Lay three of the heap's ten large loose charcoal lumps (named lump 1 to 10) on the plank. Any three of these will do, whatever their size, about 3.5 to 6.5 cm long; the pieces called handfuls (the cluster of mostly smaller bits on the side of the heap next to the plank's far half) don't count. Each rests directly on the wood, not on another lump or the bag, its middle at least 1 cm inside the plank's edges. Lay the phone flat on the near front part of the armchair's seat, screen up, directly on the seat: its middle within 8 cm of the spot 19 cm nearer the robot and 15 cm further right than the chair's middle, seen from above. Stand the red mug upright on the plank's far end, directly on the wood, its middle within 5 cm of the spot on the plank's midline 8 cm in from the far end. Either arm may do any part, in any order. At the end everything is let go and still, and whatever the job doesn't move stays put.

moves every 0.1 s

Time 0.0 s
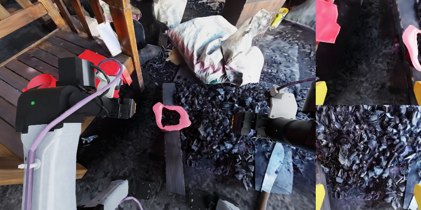C562 R571598284508588546599500483093 L457599304509589545599498485093

L496490500504494501500
L492480499509487501500
L489469499513482502500
L487460499517479503500
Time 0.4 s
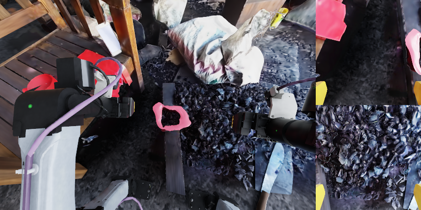C562 R571598284508588546599500483093 L456597303503588548600499495093

L485454500520477503500
L483452501521476503500
L478454501520475503500
L474455501519475504500
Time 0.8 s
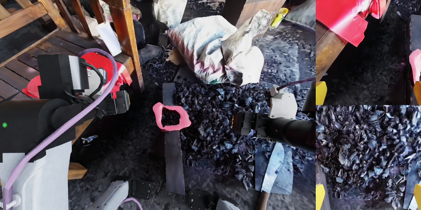C562 R571598284508588546599500483093 L452587303490580560599502515093

L465457500518474504500
L458458499518473505500
L452462499516475505500
L448465498514476505500
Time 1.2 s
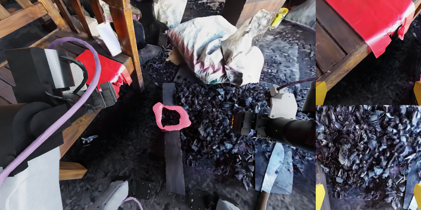C562 R571598284508588546599500483093 L441578303473572564593502537093

L453469499512479504500
L455472501510481505500
L455475503509483505500
L455477503509483505500
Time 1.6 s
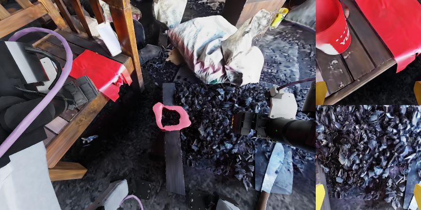C562 R571598284508588546599500483093 L428574302459568561584502554093

L467479502508488504500
L473478502508490505500
L475478502508491505500
L474479501508491505500
